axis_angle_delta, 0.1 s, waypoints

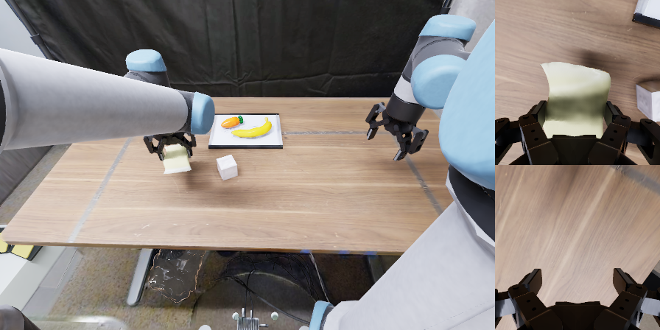R 505 -330 174, 0 0 -100, -89 -46 0, 85. L 538 252 104, 0 0 -100, 23 -97 0, 68. Camera 27 18 616, 68 2 -73, 2 -100 -1

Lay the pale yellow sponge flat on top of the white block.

right position: 0.0 0.0 0.0; rotation: -0.94 0.30 -0.14 0.3; gripper: 8.5
left position: 1.5 -8.7 0.1; rotation: 0.43 0.56 -0.70 0.1; gripper: 2.7
